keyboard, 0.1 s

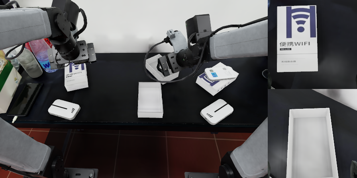R 120 432 493, -34 72 60, 87 1 49, 98. L -221 389 464, -14 87 47, 97 2 25, 97. Camera 519, -3 76 65, 100 4 0

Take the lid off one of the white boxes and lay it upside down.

L> a12 f2 w7 q1
